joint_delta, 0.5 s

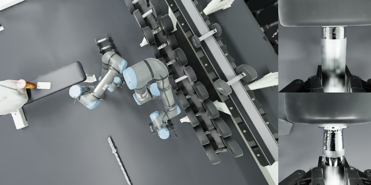R joints -244 -76 -141 -52 98 -88, -325 -398 576, 4 -12 -99, -92 -39 1, 30. L joints -129 -177 -125 32 90 29, 162 52 86, 0 0 -100, -93 -37 0, 34. Camera -127 -185 1708, 10 -1 -99, -3 -100 1

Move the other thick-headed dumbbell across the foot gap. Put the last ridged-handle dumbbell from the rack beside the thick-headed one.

R454471475544494452470 L501465536505499501467
